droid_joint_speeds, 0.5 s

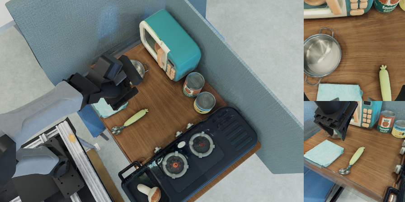R joints 16 82 47 -25 9 17, 293 69 73, 51 -2 -86, -6 -100 -1, 49. Camera 226 -214 889, 17 24 -95, 81 -59 0

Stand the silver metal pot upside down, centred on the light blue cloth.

[0.63, 0.01, -0.36, 0.66, 0.73, 0.41, 0.25]
